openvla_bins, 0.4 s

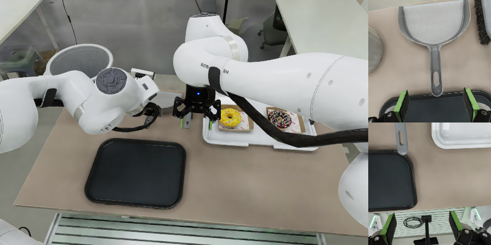R 38 18 787, -3 82 57, 99 9 -6, 87. L -147 -31 890, 6 19 98, 99 12 -8, 87. Camera 823, 0 -62 -79

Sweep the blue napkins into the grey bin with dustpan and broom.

done
